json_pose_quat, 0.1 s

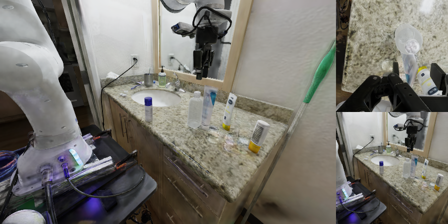R 455 -259 231, -2 -3 -100, 99 10 -2, 50. Camera -23 -515 330, 66 60 -45, 68 -73 2
{"arm": {"position": [0.455, -0.259, 0.231], "rotation": [0.002, 0.670, 0.742, -0.016], "gripper": 0.050}}

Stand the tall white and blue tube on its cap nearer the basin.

{"arm": {"position": [0.466, -0.276, 0.230], "rotation": [0.002, 0.705, 0.709, -0.007]}}
